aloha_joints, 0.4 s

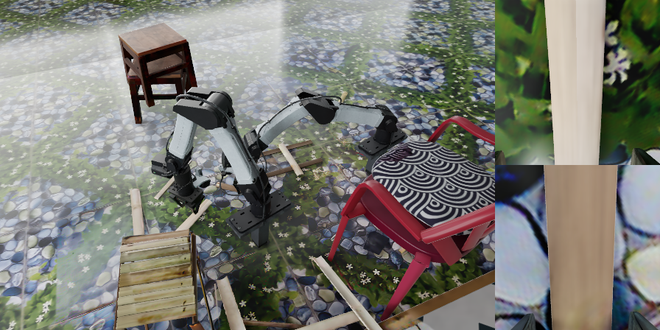R joints 67 163 125 -42 5 28, 228 203 14, 15 12 -98, 62 -79 0, 44. L joints 32 115 45 -21 0 100, 227 433 64, -2 0 -100, -93 -37 2, 57. Camera -552 726 1049, 59 -41 -70, -58 -81 -1
[0.560, 2.016, 0.788, -0.360, -0.004, 1.753, 0.58, 1.166, 2.840, 2.175, -0.732, 0.093, 0.494, 0.45]

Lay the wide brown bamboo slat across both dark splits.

[0.562, 2.024, 0.788, -0.356, -0.004, 1.755, 0.59, 1.163, 2.863, 2.194, -0.743, 0.090, 0.491, 0.21]
